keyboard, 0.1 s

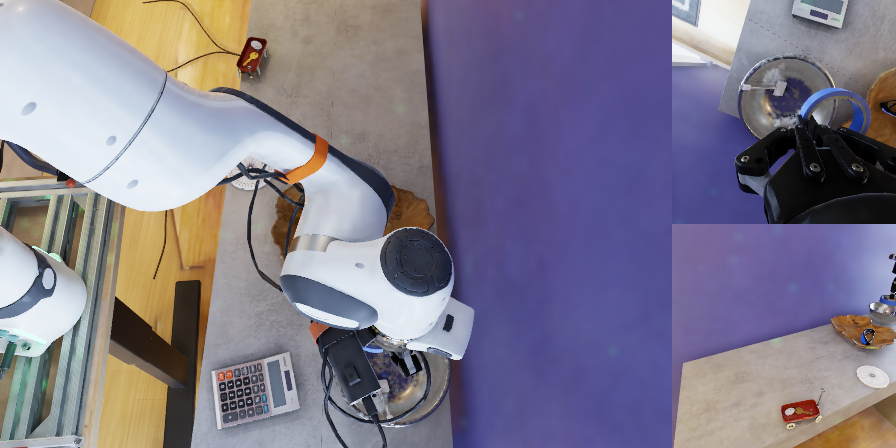R 77 788 194, 1 100 2, -41 -1 91, 12. Camera 937, 0 89 45, 100 0 0

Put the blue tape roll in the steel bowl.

> d5 f7 s8 x12
